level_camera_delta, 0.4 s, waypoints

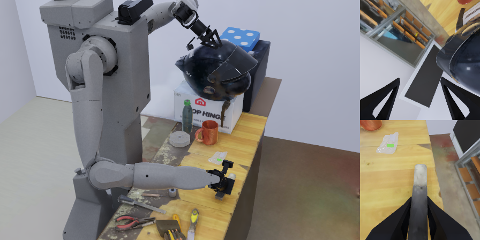R 201 1275 1343, 31 74 60, 89 0 -45, 33. L 168 773 1718, 74 62 -26, -10 49 87, 89. Camera 1308, 0 56 83, 100 0 0

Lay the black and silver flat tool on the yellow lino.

R507513500500499500467 L500500500500500500499
